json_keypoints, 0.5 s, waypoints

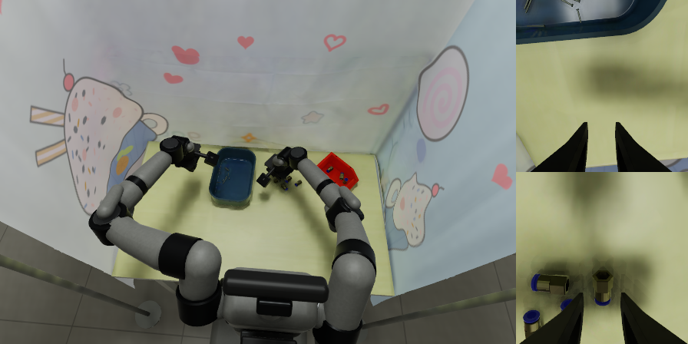R 533 -17 33, 0 -1 -100, 62 78 -1, 30. L 478 309 153, 1 0 -100, -99 13 -1, 22. Camera -100 34 1182, 49 2 -87, 8 -100 2
{"right": {"points": [533.7, -16.3, 152.5, 517.6, -37.1, 32.7, 548.8, 2.3, 32.3]}, "left": {"points": [477.6, 309.7, 272.7, 457.5, 311.9, 152.6, 499.1, 306.5, 152.9]}}

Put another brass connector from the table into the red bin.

{"right": {"points": [531.7, -15.4, 146.7, 517.6, -37.4, 26.8, 545.0, 5.6, 26.6]}, "left": {"points": [477.6, 309.7, 272.7, 457.9, 311.9, 152.6, 498.7, 306.6, 152.8]}}
